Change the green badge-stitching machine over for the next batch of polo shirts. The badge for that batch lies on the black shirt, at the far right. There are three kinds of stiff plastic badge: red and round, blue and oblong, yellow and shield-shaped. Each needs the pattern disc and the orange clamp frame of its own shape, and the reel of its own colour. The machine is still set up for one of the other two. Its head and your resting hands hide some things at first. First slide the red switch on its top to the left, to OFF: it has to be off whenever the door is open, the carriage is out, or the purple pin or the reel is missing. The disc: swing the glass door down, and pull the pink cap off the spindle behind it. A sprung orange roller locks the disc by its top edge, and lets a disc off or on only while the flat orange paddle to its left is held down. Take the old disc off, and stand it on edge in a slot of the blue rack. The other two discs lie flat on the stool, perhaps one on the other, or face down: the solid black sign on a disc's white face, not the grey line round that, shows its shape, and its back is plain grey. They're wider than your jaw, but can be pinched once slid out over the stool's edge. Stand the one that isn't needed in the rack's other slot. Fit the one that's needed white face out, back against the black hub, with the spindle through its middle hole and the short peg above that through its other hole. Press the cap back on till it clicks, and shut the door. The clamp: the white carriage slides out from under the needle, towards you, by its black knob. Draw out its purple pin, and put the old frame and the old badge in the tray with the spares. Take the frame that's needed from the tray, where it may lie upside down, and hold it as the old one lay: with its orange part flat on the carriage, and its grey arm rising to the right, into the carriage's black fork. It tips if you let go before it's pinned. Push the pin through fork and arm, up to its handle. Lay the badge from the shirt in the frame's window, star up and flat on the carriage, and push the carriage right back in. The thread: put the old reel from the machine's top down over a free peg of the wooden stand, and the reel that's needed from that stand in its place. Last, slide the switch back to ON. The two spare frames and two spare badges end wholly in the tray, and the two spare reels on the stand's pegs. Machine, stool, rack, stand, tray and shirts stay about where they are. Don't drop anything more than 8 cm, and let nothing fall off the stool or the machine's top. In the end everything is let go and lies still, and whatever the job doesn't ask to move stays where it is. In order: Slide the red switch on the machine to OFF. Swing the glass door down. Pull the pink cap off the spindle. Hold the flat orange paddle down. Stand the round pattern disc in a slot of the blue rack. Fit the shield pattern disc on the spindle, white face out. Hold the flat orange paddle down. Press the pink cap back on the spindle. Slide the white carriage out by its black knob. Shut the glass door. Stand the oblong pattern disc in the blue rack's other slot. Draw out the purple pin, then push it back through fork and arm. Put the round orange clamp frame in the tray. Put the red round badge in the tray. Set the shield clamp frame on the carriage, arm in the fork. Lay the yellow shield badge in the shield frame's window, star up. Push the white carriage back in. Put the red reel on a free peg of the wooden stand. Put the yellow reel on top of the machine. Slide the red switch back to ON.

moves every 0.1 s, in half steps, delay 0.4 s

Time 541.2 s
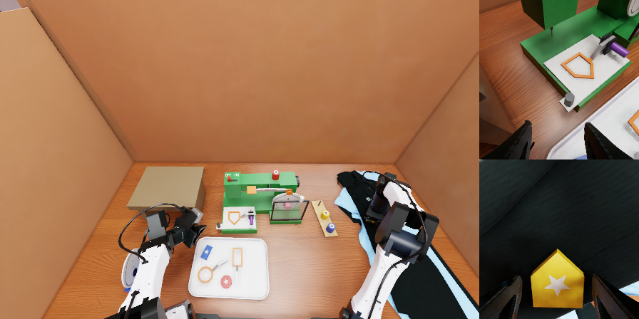C546 R644705352521598497440510420055 L456678337552557563577500436042

R512446499511458486500
R512452497511450486505
R510456493508446485505
R508458493508444485500
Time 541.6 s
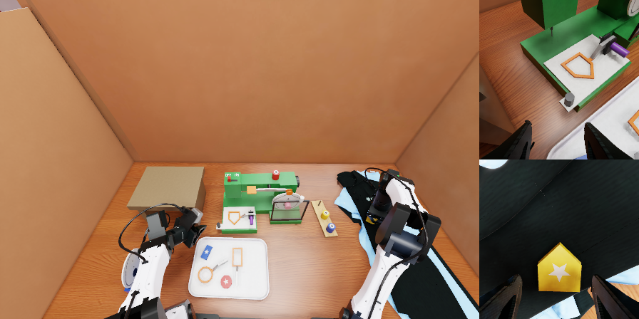C546 R644700352521598498443511419055 L456678337552557563577500436042

R511458495509444487500
R511456495509444487500
R512458492511444486500
R510458493511444486500
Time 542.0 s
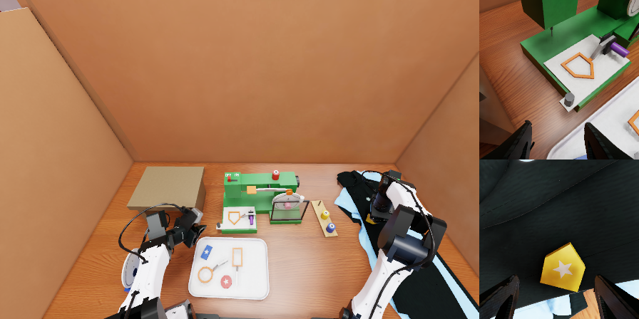C546 R645698353526596507464517408059 L456678337552557563577500436042

R508458493509444489500
R507458496509442489500
R508458498511442486500
R508458498513442486500
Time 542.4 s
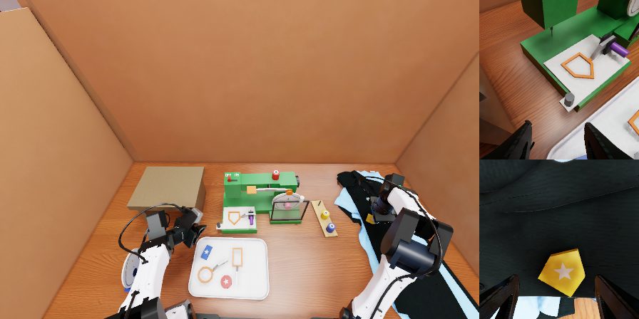C546 R645697352529594517490520403059 L456678337552557563577500436042

R506458498513442486500
R506458498513442486500
R504458499513442486500
R504458499513440486500
